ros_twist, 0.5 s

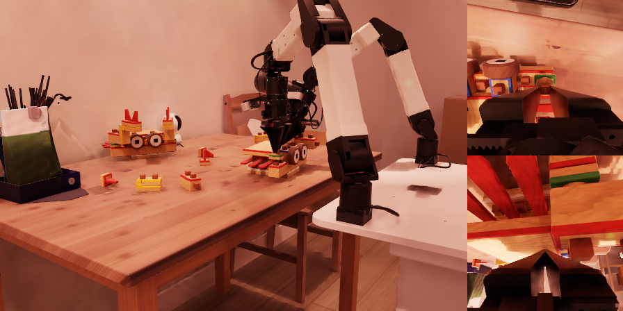R 351 -39 91, 2 72 -70, -100 4 2, 0. L 303 86 96, -1 1 -100, -12 99 1, 13. Camera -296 1139 334, 56 -80 -21, -82 -58 0

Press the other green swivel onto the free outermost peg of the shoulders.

right_twist: {linear: {x: 0.000, y: 0.000, z: 0.000}, angular: {x: 0.00, y: 0.00, z: 0.00}}
right_gripper: {position: 0.000}
left_twist: {linear: {x: 0.001, y: -0.001, z: -0.009}, angular: {x: 0.00, y: 0.00, z: 0.00}}
left_gripper: {position: 0.000}
